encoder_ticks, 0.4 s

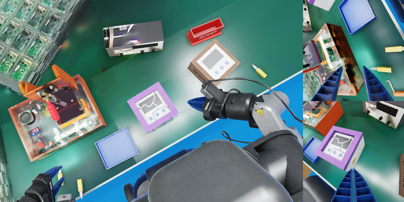R joints 34 -25 -12 -138 113 -66 58, 230 -196 159, 50 53 -68, 51 -82 -26, 1. L joints 30 48 28 -120 -94 -72 40, 237 345 163, 34 -45 -83, -76 39 -53, 44. Camera 179 2 1071, 14 -8 -99, -49 -87 0
2438,1763,1907,475,3335,1298,2707,1,2393,2597,2362,688,979,1224,2504,44

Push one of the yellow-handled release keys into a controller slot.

2443,1845,2169,490,3599,1322,2652,0,2427,2676,2219,638,817,1270,2825,36
